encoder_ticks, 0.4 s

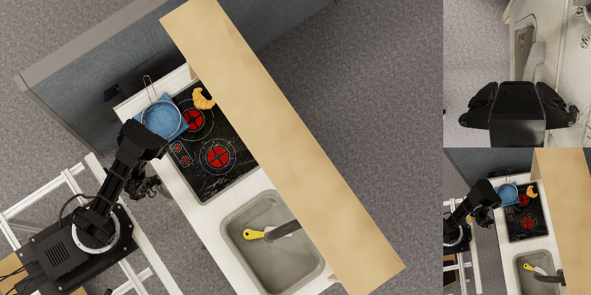R joints 24 53 61 1 -36 -69, 153 53 -143, 23 3 -97, 97 4 23, 56. Camera 206 -221 1662, 9 15 -99, 85 -53 0
2325,2646,2747,2064,1640,1262,56

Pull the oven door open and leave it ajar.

2331,2695,2721,2069,1615,1270,56
